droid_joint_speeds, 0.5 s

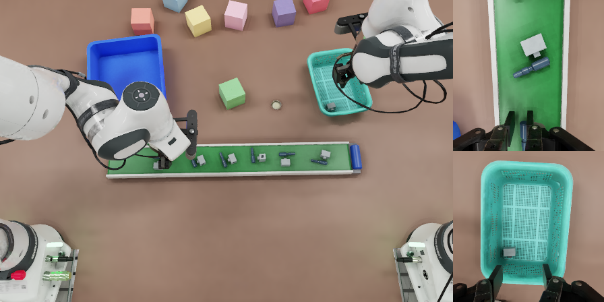R joints 36 3 -12 -140 1 144 10, 441 -331 131, 0 0 -100, 23 -97 0, 51. L joints -46 11 -7 -149 4 161 33, 262 182 40, 0 1 -100, -100 -1 0, 16. Camera -86 0 1038, 34 2 -94, 0 -100 -2

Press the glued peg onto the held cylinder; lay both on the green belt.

[0.00, 0.00, 0.00, 0.00, 0.00, 0.00, 0.00, 0.42, 0.03, -0.25, -0.02, -0.03, -0.10, -0.22, -0.02, 0.81]
